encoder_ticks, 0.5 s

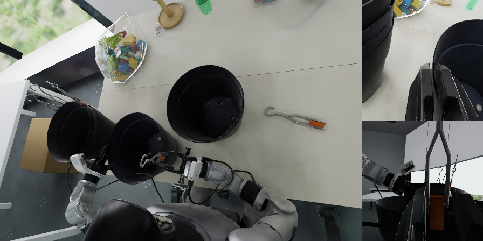R joints -26 -19 64 -5 28 -37 14, 161 118 194, 12 83 54, 98 -18 5, 23. L joints 32 39 81 -31 -68 66 -27, 180 361 173, 92 4 -38, 12 -98 19, 3. Camera 155 -204 718, 20 46 -87, 13 -89 -44
1747,1835,2780,1989,2368,1624,2210,23,2408,2495,2967,1691,1273,2797,1744,3

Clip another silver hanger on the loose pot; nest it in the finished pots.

1755,1842,2789,2034,2365,1624,2220,0,2408,2495,2967,1691,1273,2798,1745,0
